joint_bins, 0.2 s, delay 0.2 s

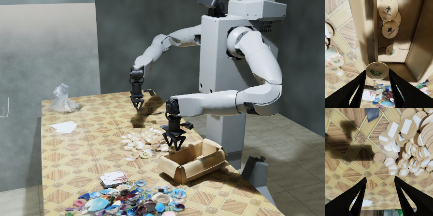R joints -56 -67 81 114 31 33 73, 451 -273 153, 0 0 -100, 12 99 0, 65. L joints 47 66 -75 -117 -32 -21 74, 423 242 125, -1 -3 -100, -28 96 -3, 53. Camera 1023 1691 894, -33 -88 -34, -94 35 0

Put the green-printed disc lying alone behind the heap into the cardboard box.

128 128 128 128 128 128 128 186 127 133 128 127 126 126 124 120
